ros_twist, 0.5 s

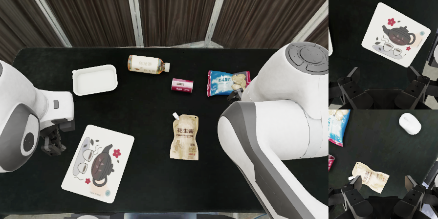R 351 -215 278, 1 -1 -100, -91 -42 -1, 79. L 303 294 260, 0 5 -100, -97 -25 -1, 85. Camera 149 -7 872, 37 1 -93, 5 -100 1

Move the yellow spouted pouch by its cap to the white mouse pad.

right_twist: {linear: {x: 0.023, y: 0.051, z: -0.081}, angular: {x: -0.01, y: 0.00, z: 0.69}}
right_gripper: {position: 0.073}
left_twist: {linear: {x: -0.044, y: 0.076, z: -0.108}, angular: {x: 0.08, y: -0.02, z: 0.40}}
left_gripper: {position: 0.085}
